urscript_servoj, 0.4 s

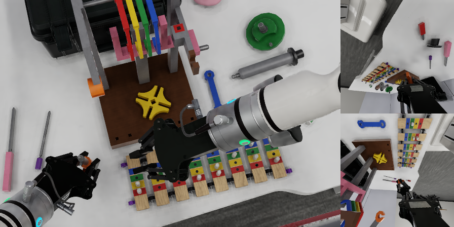R joints 30 100 -135 -85 84 38 119, 274 65 176, 7 78 -63, -100 1 -10, 18. L joints -17 -81 154 84 5 -3 129, 320 153 79, 48 -51 -71, 72 69 -1, 19. Camera 110 69 822, 32 -9 -94, -27 -96 0
servoj([0.5296, 1.7523, -2.3565, -1.4918, 1.4624, 0.6621, 2.0770]) # right
rq_move(178) # right
servoj([-0.2977, -1.4106, 2.6947, 1.4689, 0.0913, -0.0459, 2.2526]) # left
rq_move(176) # left

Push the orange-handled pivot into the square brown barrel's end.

servoj([0.5632, 1.8081, -2.3244, -1.4485, 1.5039, 0.6828, 1.9968]) # right
rq_move(174) # right
servoj([-0.3253, -1.3783, 2.7247, 1.4380, 0.1004, 0.0441, 2.2620]) # left
rq_move(239) # left
